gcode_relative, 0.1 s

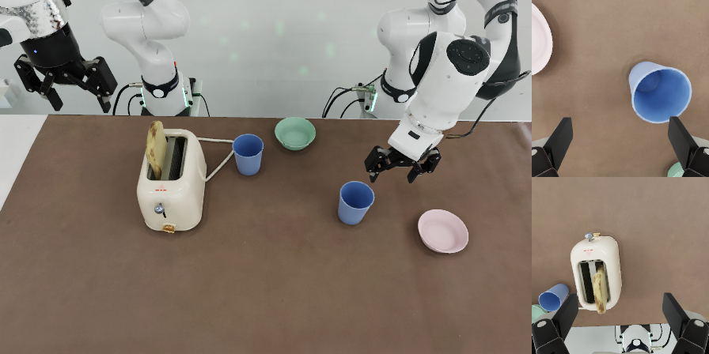R 531 -378 386, 4 3 -100, -8 -100 -3, 88. L 519 238 163, 0 -9 -100, 6 -99 9, 88. Camera 1039 -49 884, -59 0 -81, -1 100 1

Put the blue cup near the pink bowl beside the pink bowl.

T2 G91 G1 X-0.1 Y-1.6 Z-3.8 A0.0 B0.0 C-0.1 S87.6
